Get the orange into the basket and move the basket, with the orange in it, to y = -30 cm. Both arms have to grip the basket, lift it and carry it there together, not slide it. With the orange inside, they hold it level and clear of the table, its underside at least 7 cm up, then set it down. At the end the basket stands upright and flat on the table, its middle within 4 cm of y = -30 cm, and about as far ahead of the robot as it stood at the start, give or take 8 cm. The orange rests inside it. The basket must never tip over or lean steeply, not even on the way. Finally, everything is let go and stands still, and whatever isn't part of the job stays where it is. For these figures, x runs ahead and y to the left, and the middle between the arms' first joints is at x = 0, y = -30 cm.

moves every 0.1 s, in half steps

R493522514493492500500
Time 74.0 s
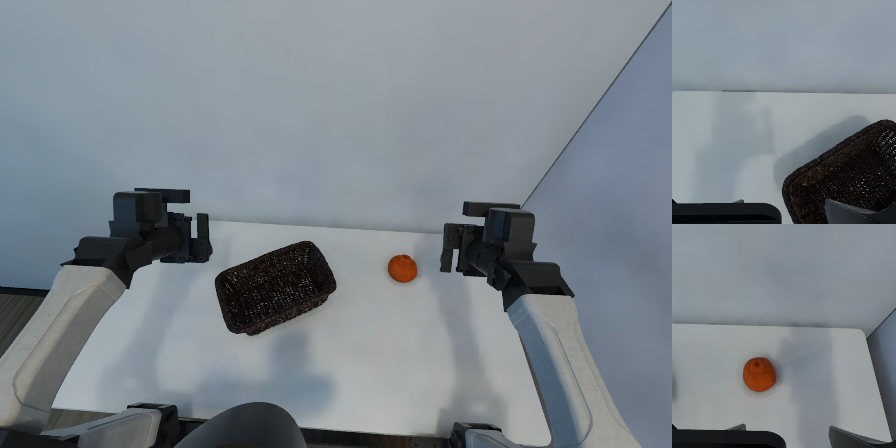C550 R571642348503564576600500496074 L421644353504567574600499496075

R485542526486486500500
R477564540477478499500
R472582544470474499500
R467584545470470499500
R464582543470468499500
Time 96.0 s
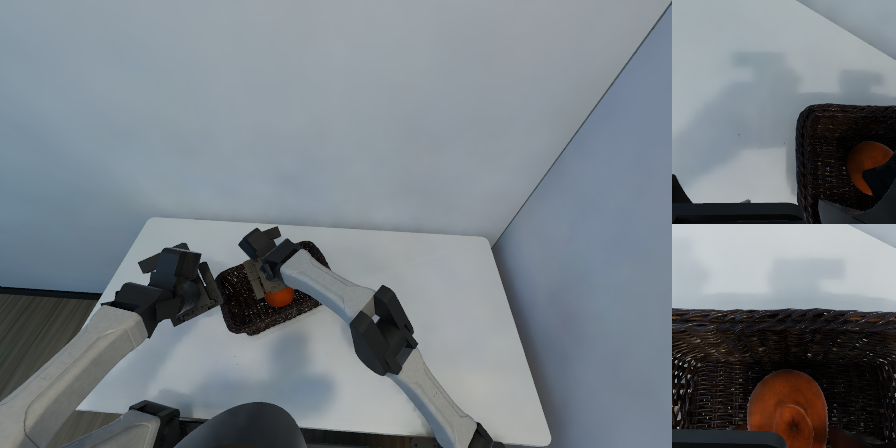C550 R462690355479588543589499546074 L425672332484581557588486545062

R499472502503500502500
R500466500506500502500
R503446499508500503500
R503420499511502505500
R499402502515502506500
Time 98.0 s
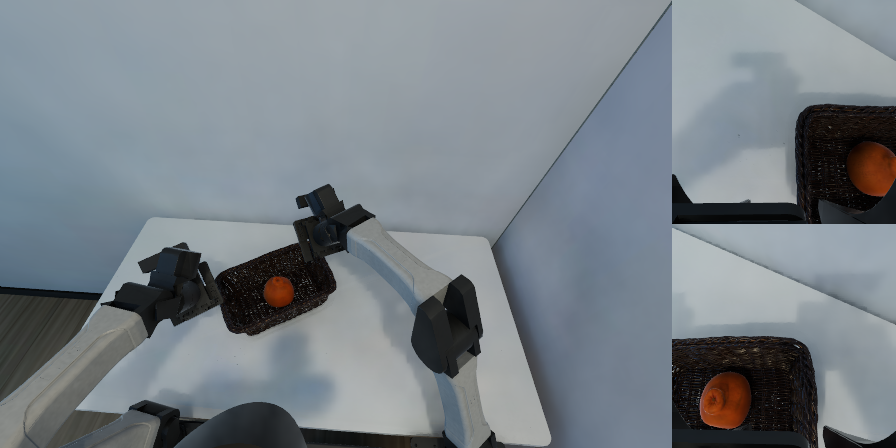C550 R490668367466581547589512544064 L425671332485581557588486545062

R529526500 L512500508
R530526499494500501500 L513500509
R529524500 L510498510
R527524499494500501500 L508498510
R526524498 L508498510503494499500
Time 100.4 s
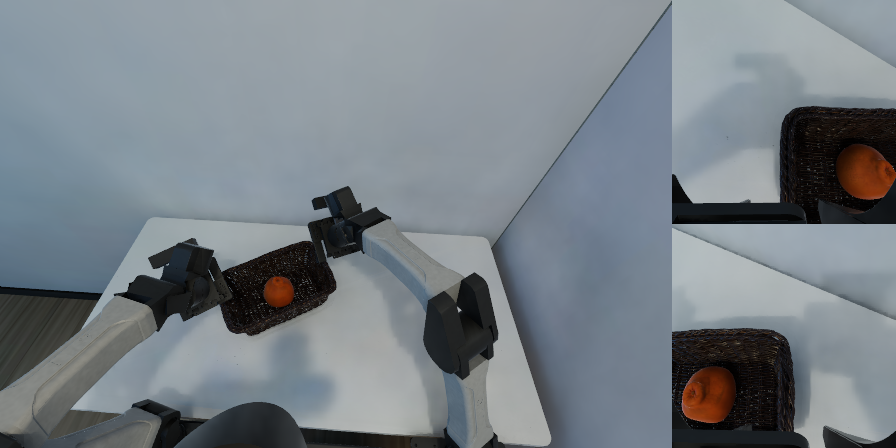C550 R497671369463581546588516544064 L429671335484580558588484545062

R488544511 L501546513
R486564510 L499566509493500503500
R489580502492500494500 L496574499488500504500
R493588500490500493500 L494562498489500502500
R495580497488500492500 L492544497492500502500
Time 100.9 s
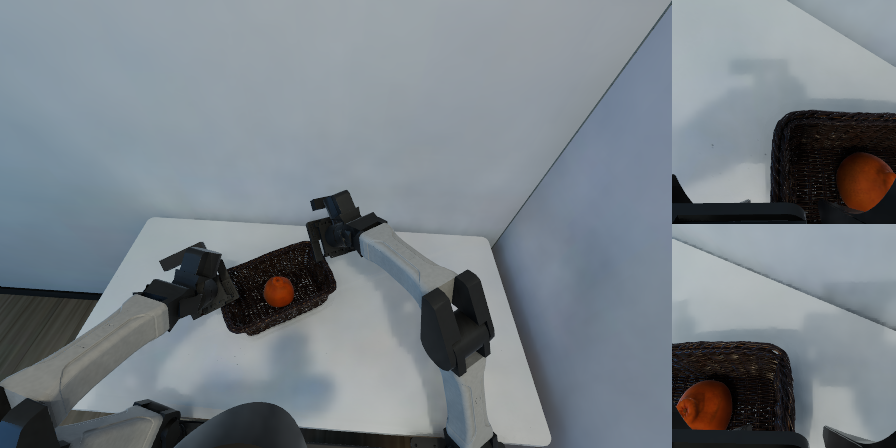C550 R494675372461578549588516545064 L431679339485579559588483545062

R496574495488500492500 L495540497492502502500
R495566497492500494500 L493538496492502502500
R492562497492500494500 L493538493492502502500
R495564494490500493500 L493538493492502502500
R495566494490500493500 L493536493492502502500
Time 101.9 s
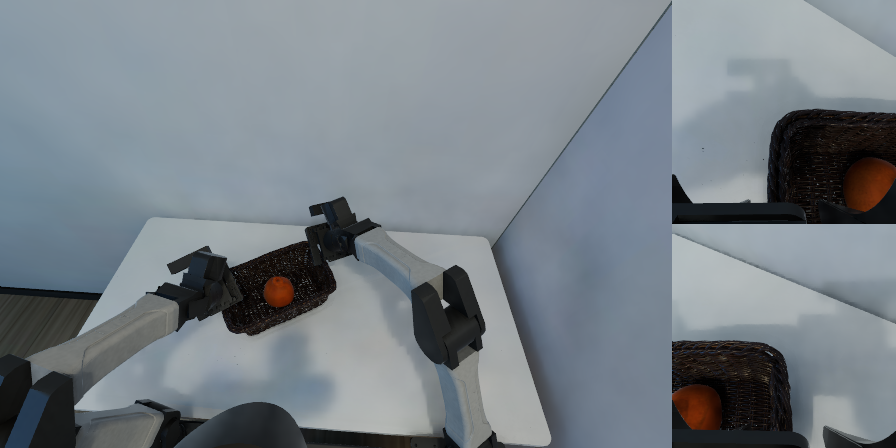C550 R493682374461578549588516545064 L431686342485579559588483545062

R496548488492500494500 L493518488492502502500
R496548488492500494500 L493520488492502502500
R496548488490500493500 L492518490492502502500
R498542489492500494460 L495516489494502501460
R500526493495502497460 L498510492496502499460
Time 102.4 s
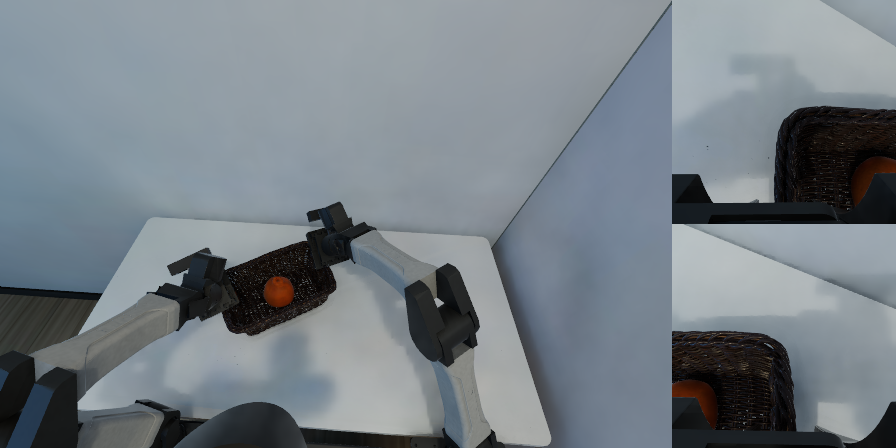C550 R493687373463581545588516545037 L430688340483580557588486545036

R502506497498502499460 L501504496497502501460
R502496501500502500474 L500500500500502500475
R505496503501502498484 L500500500500500500486
R504496505501502498485 L500500500500500500486
R504496505501502498485 L500500500499500502486
R504496505
R504496505
R504496505
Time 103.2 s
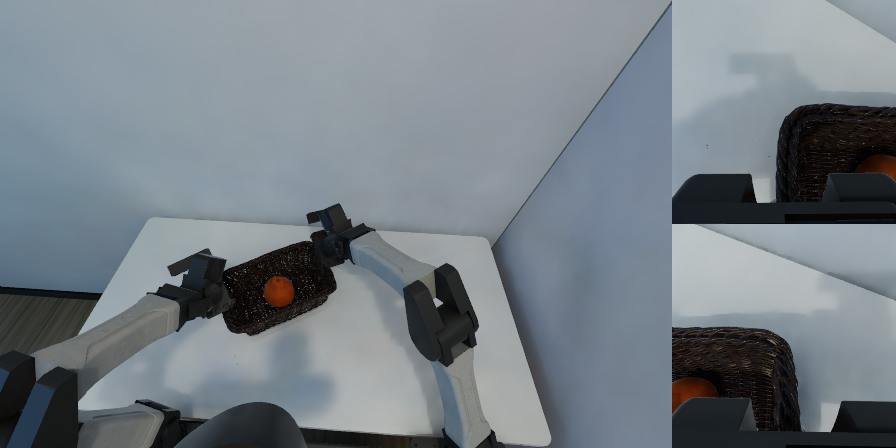C550 R492688372462581544588517544016 L430688340484580557588485545014

R504496505
R504496505
R504496505
R504496505
R501496506
R501496506
R501498506
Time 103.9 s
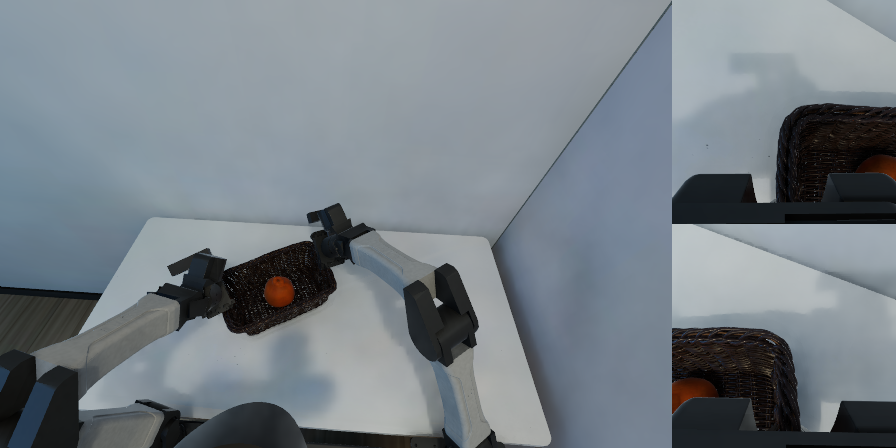C550 R492688372463582544588517543016 L430688340484581557588485545014

R499498504
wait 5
R501482503 L500484500
R501466503 L500468500
R501440503 L501438503
R504420505 L501410513508502498490
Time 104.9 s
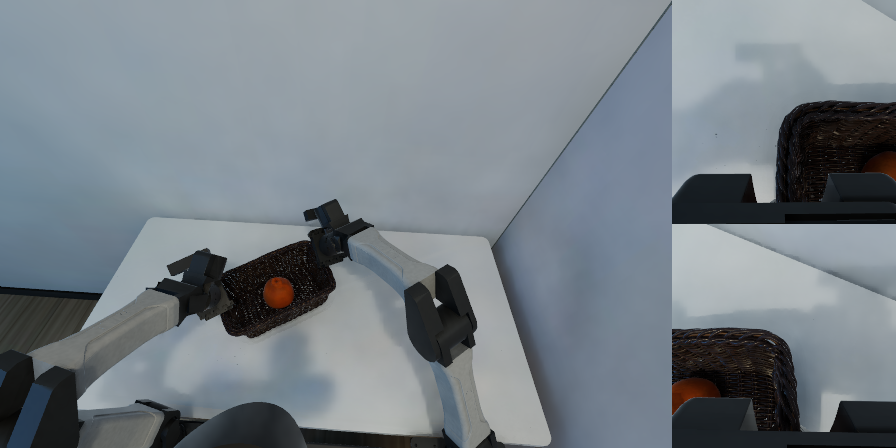C550 R491683370464583542588516545015 L430686337483585550588489547014

R504402512505502503490 L501386523516502498490
R503394514507502504490 L500376524518502498490
R502398511508502506490 L500378524520502499490
R500408510505502506490 L500384522518502498490
R500442507503502507490 L500416517517502500490
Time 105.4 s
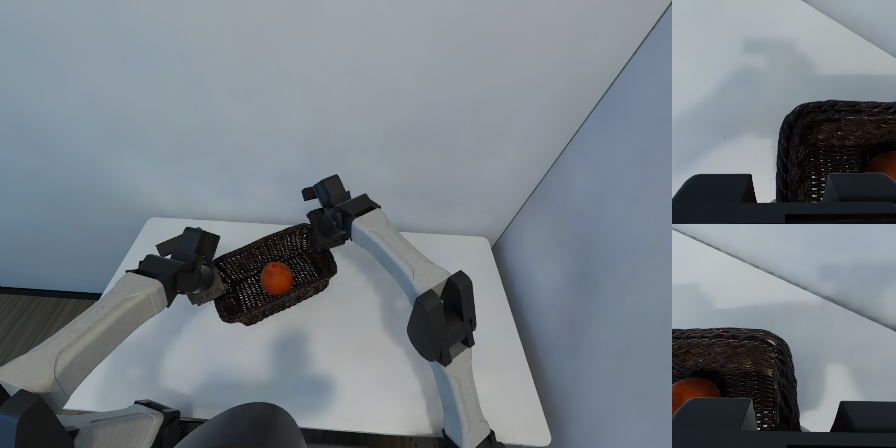C550 R492665372465582545588514545015 L430669339483584551588489546014

R498468506503502507490 L500440517517502500490
R499490502498500506490 L500460510514502497490
R498496499498500506490 L499464509513502499490
R498494499498500506490 L500464507513502499490
R498496499498500506490 L500464507513502499490
R498496499498500506490 L500466507513502499490
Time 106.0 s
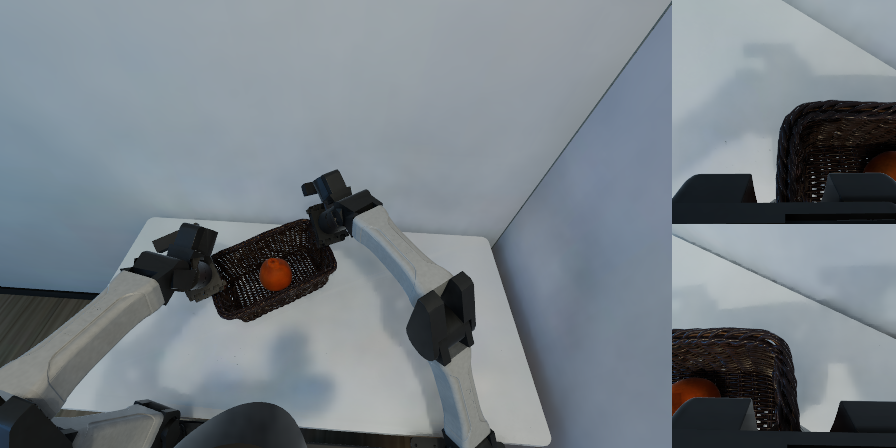C550 R492663372464582545588514545015 L430667339483583552588489547014

R500496500 L500470510511502498490
R504498498 L503478509508502498490
R504498498 L505486506505502496490
R504500498 L505492503
R504500498 L505494503
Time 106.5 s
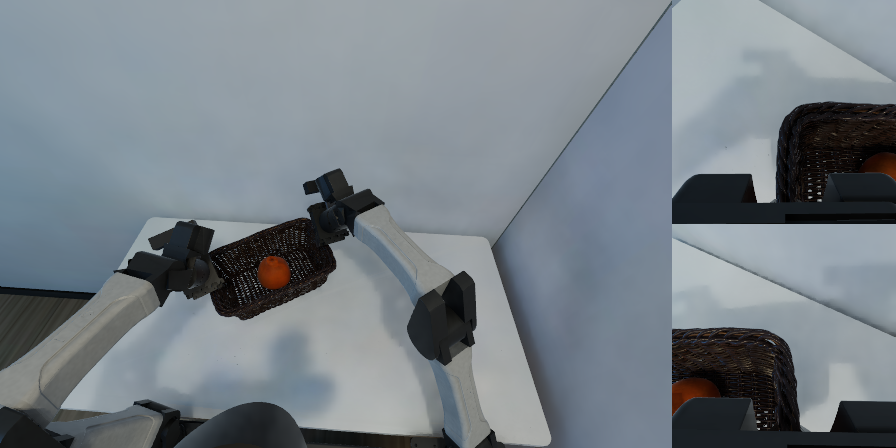C550 R491663373461581544588517545015 L429664340483581556588487546014

R504500498 L503496502
R504500498 L503496502
R504500498 L503496502
R504500498 L503498502
R506500499 L505498503
R506500499 L503498502
R503500499 L503498502
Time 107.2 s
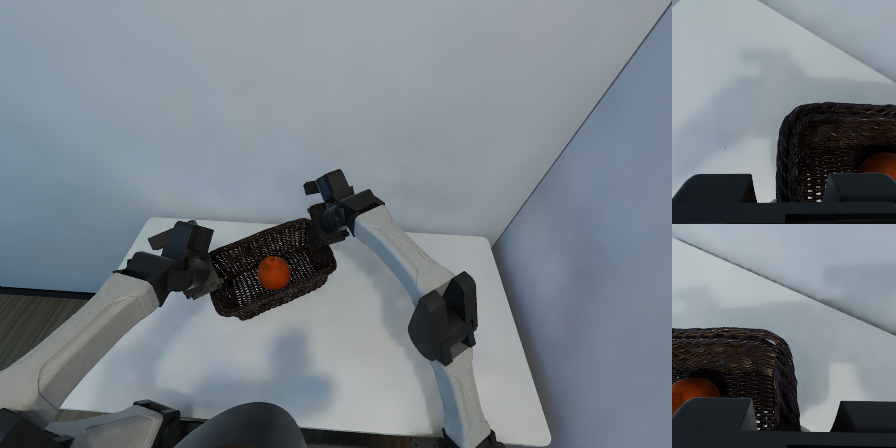C550 R492663372462581544588517545015 L430664340483581556588487545014

L502498504
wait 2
R527500499 L529498500
R553500500 L554500498
R576500498 L574500497
R585504500 L583506496
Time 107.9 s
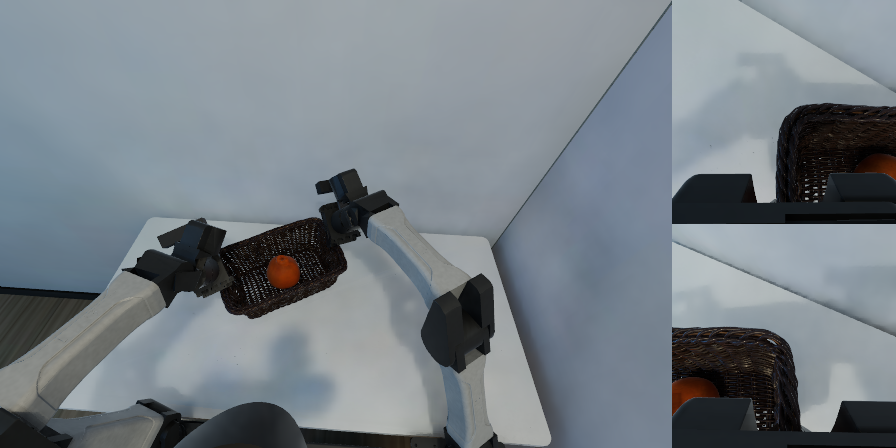C550 R500661371462581546589517543015 L438661341486580559589484543014

R583510499 L582514493496494502490
R582512500 L581518492495492504490
R581510502 L581516492495492504490
R581506502 L579514494498492503490
R577514501 L577524494498492503490
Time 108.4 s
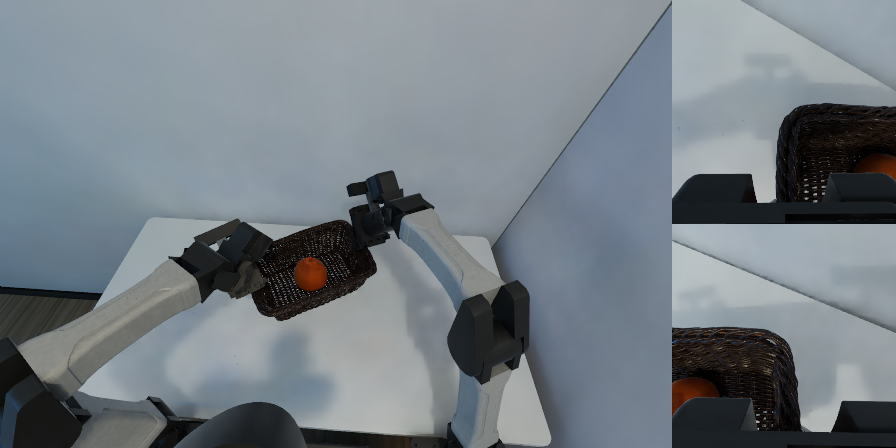C550 R518662370463581545589518542015 L455662340486580558589484542014

R573524503502494497490 L572534493499492504490
R548548504502494497490 L548560494497492505490
R524568504501494498490 L526580494497492505490
R508580503 L506594495497494505490
R499580497 L497608483494494508490
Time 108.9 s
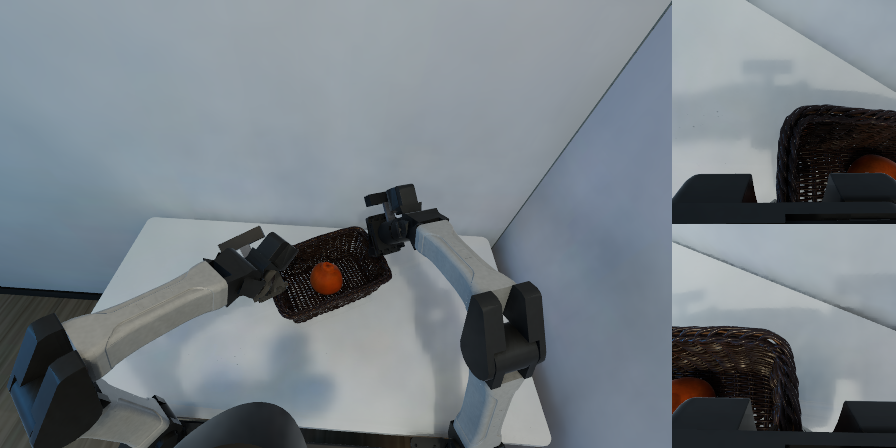C550 R527672371463580547589517542016 L464669342488579560588481543014

R496564495497494498490 L491596477490494510490
R495556494497494498490 L489588478490494510490
R491554499498494499490 L485584480492494512490
R489554498497494498490 L483584479492494512490
R491548496496494499490 L483576479492494512490
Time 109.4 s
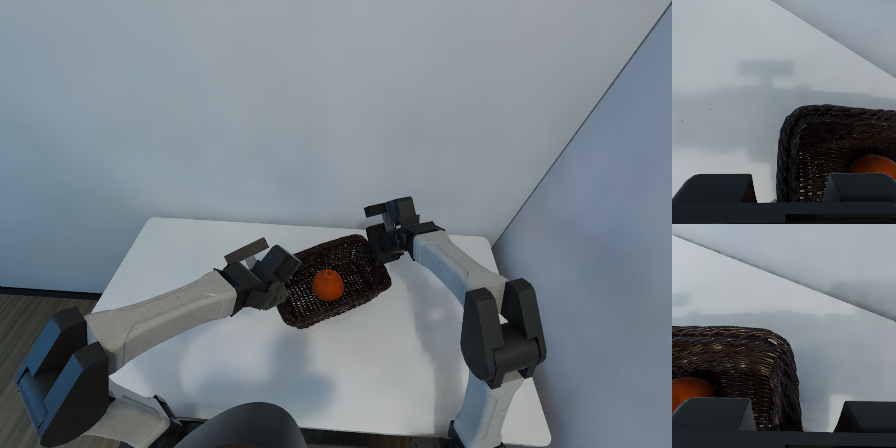C550 R528679371464580548589515542016 L465677341489579560588480542014

R488546497494494501490 L481572478491494513490
R486546495493494500490 L481570478491494513490
R486546495493494500490 L480570477491494513490
R485548494493494500490 L480570477491494513490
R485550494492494502490 L478570475491494513490
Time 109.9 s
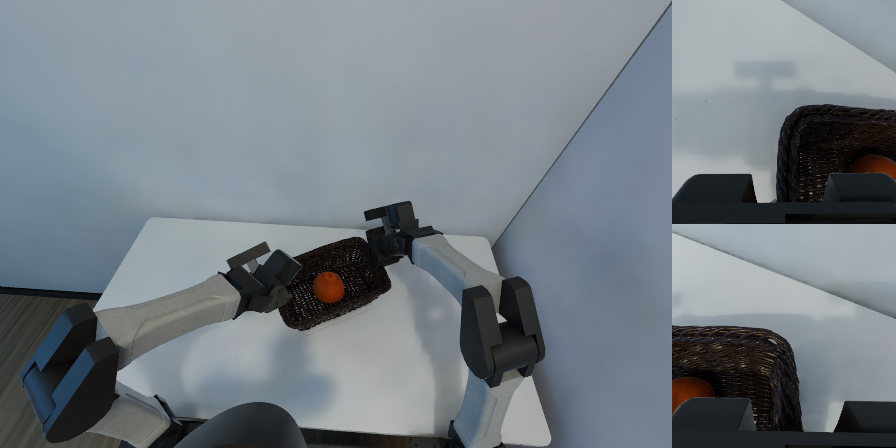C550 R528683371464580549589514542016 L466681342489579560588480542014

R485546494492494502490 L478566475491494513490
R486540493492494502490 L479560474491494513490
R484534492492494502490 L478554475491494513490
R484532492492494502490 L478552475491494513490
R485532494493494503490 L478552475491494513490
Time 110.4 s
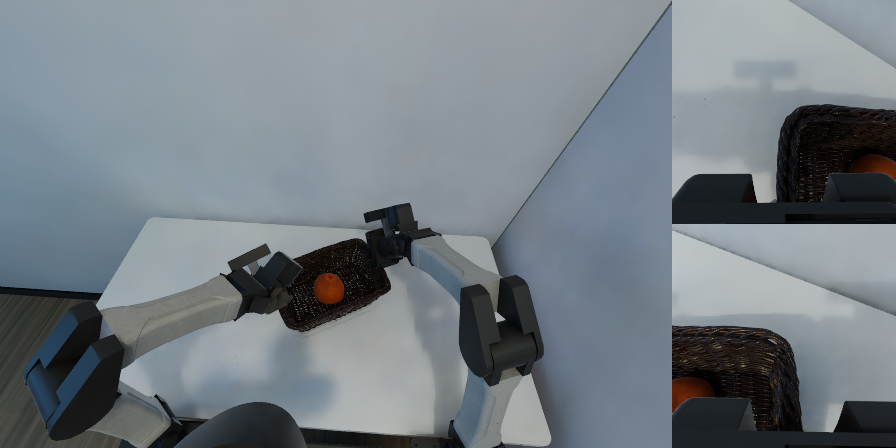C550 R528685371464580548589514543016 L466683342489579560588480543014

R485532494493494503490 L478552475491494513490
R486526493493496503490 L479544478492496512490
R486510495 L479528485495498511490
R491504496 L481518492498500511490
R492504497497502505490 L483514493498500511490
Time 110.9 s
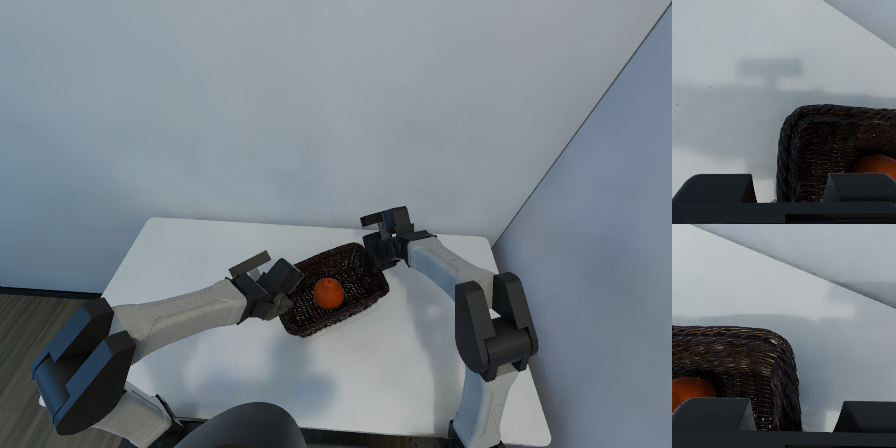C550 R527688371464581546588514545016 L465688339487581557587482546014

R492504497495502504490 L485512494498500511490
R492504497495502504490 L485510494499500509490
R494502498497502505490 L485510494499500509490
R494502498497502505490 L486510495497502508490
R494502498 L486510495497502508490
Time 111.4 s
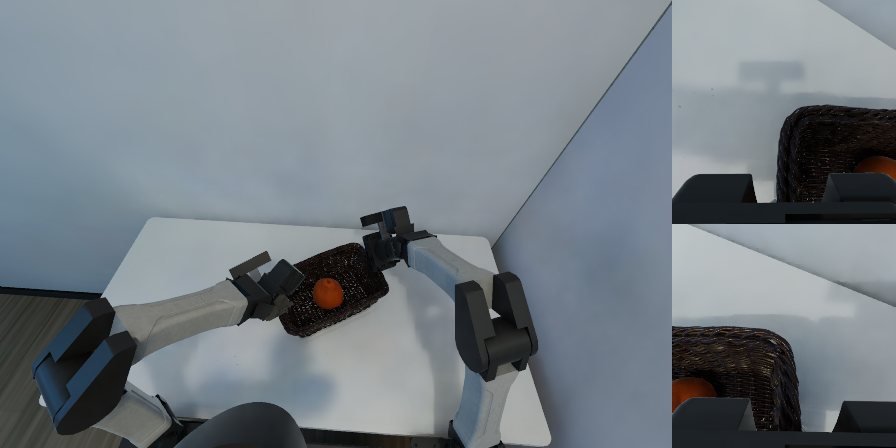C550 R527688371463581546588515545016 L465688339485580558587483546014

R496502499 L489510495497502505490
L489510495497502505490
L492508494
L495508494
L495508494
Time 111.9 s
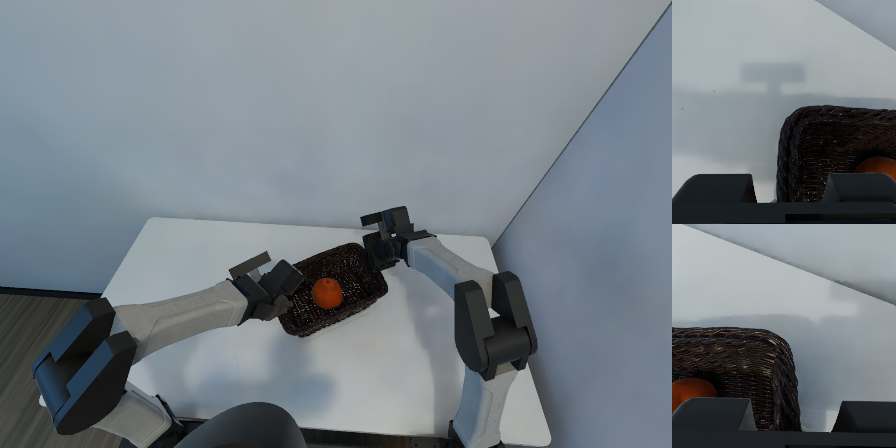C550 R527688371463581546588516544016 L464688340484580559588484546014

L495508494
L495508494
L497508493
L497508493
L497508493
L497508493
L497508493
R501502498500500500540 L496508492496502502540
R501502498498500499540 L497508493496502502540
R501500498500500500536 L499508494497502501537
R501482503504500501514 L515490506501498491515
R498472506509500501500 L524478514506496485500
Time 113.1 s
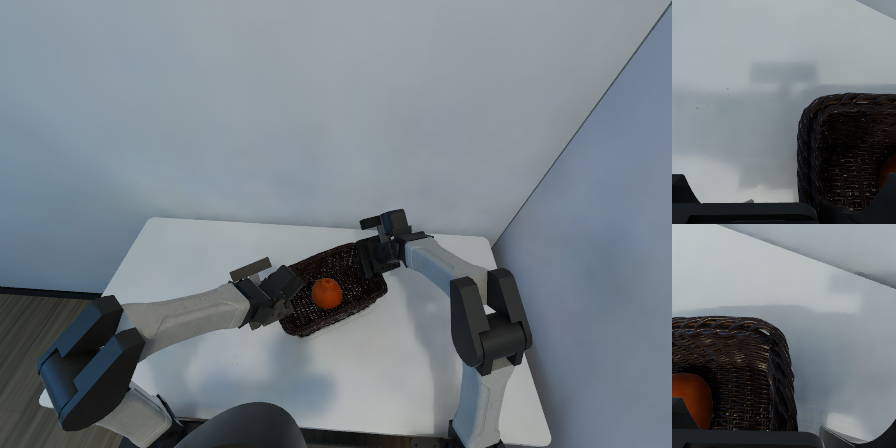C550 R527692370464583542589517543057 L460692337480581555590493544056

R498472506509500501500 L524478514506496485500
R498474506509500501500 L524478514505496486500
R499474504506500502500 L523478513505496486500
R506454499 L521454505506498487500
R513438492 L513436492504498491500
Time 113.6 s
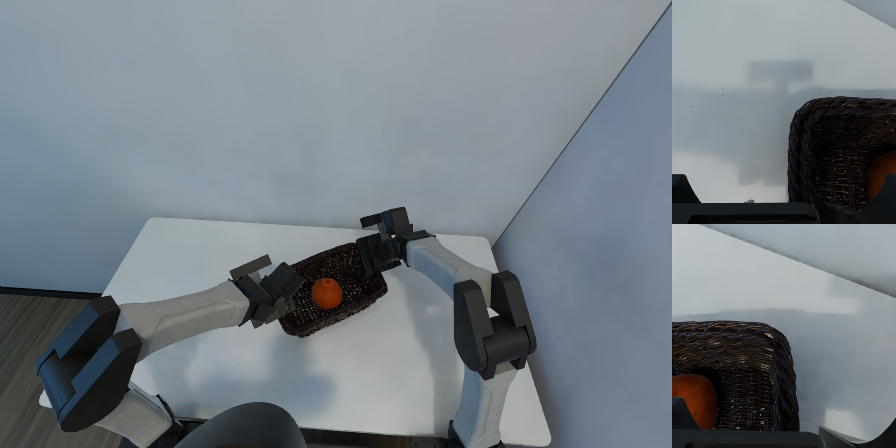C550 R527688369464583543589516543056 L462689337481581555589490545056

R519416494 L507412483504498493500
R522394503508500503500 L510398482506500495500
R522390510511500505500 L512402482506500495500
R522396510511500505500 L508410484506500495500
R513432509507500504500 L507442490505500496500
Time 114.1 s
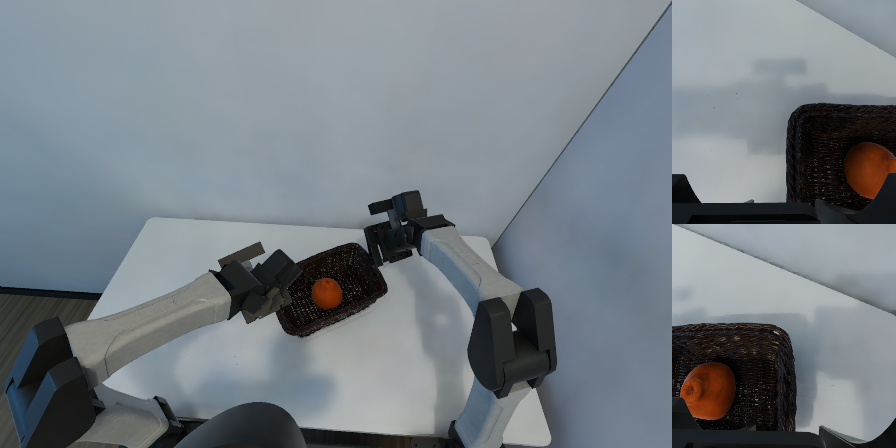C550 R531671366465582545589515543056 L462671333483582555588488545056

R504464508504498505500 L505470496507500497500
R502486508 L503488499
R501492506 L499494497
R503492507 L497494498
R503492507 L497494498
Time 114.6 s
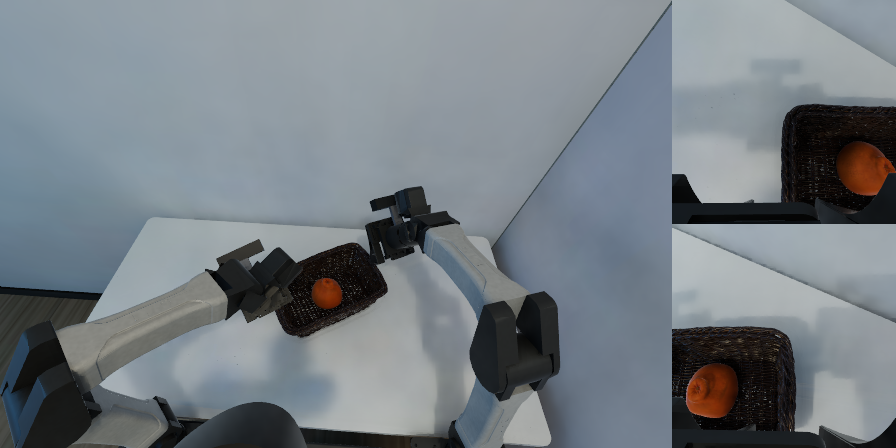C550 R532669366464582545588515544056 L463670333484581556588486545056

R500494507 L496494499
R498496506 L496496499
L496498499
R500506500
R500508500
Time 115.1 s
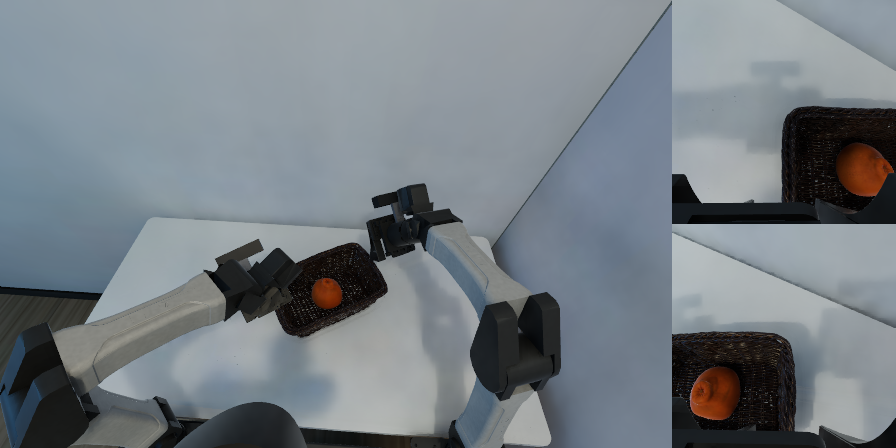C550 R531667367462580546588516545056 L463669333484580557588486545056

R502508501
R500508500
R500508500
R500508500
R500508500
R502508501
R500506500
hold
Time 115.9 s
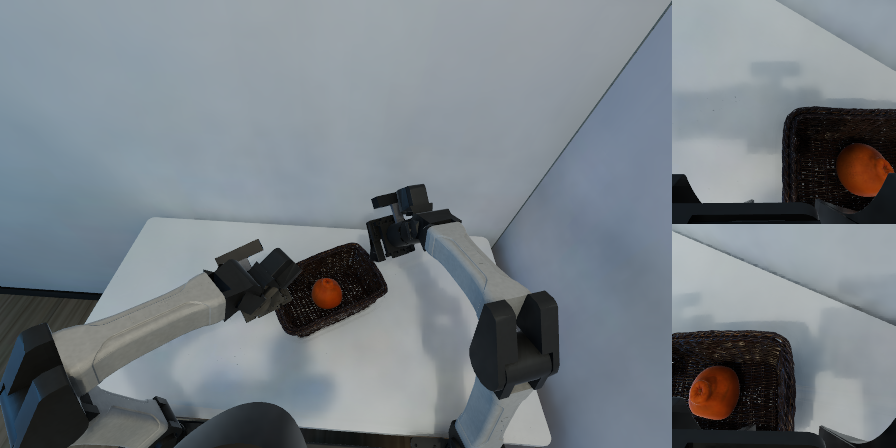C550 R531668367462581545588516544056 L463669333483580557588486545056

hold
hold
hold
hold
hold
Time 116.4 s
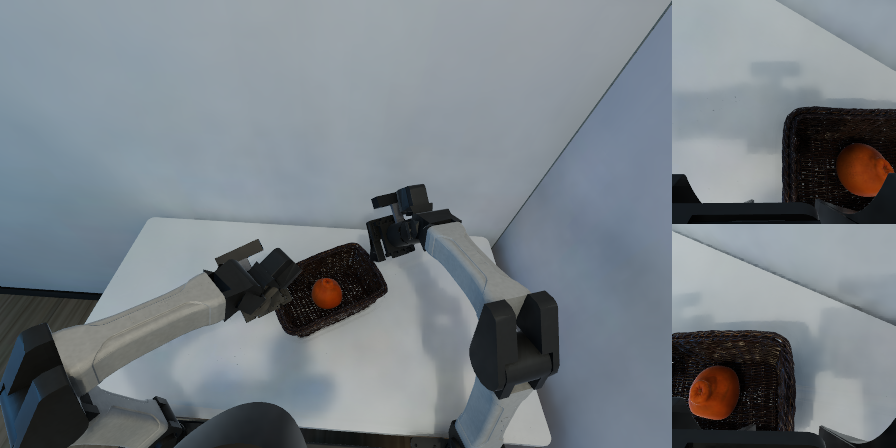C550 R531668367462581545588516544056 L463669333483580557588486545056

done
